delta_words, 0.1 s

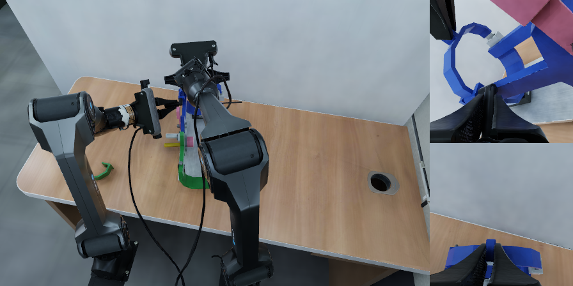R -40 640 661, 1 70 71, 100 -6 3, 8. L -115 715 630, 80 29 52, 19 71 -68, 12. Camera 807, 1 82 57, 100 -1 0

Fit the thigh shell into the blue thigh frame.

R right 4 down 4 tipleft 4 close 8 L left 2 away 3 ccw 1 close 12
